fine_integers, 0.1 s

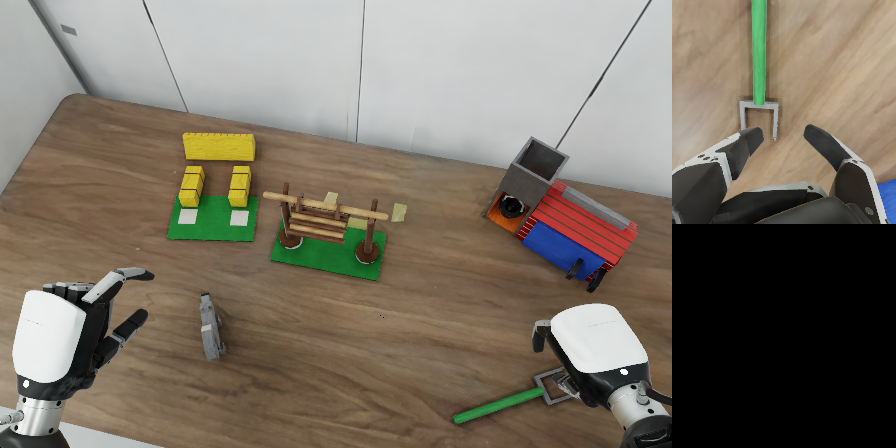R 389 -302 59, 4 -9 -100, 83 56 -2, 34, tips -9 127 179, -6 182 173, -12 129 110, -34 125 105, -51 127 109. L 327 247 165, 64 -48 -60, 64 -11 76, 46, tips 55 122 171, 51 190 164, 41 132 105, 62 129 97, 78 128 96. Camera 169 -42 764, 46 10 -88, 22 -98 0
38896,-30214,5901,14435,27023,-974,3366,-931,12718,17905,-643,18198,17298,-1229,12917,11040,-3400,12488,10484,-5074,12694,10890,32685,24741,16524,18313,12866,3455,4620,5515,12225,17118,5100,18988,16420,4071,13163,10533,6232,12857,9742,7794,12796,9598

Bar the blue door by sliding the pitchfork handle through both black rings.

37606,-30171,5325,15154,27557,-602,3078,-931,12718,17905,-643,18198,17298,-1229,12917,11040,-3400,12488,10483,-5074,12694,10889,32680,24730,16516,18309,12863,3456,4905,5511,12244,17116,5078,18901,16418,4067,13163,10517,6228,12857,9725,7789,12796,9581
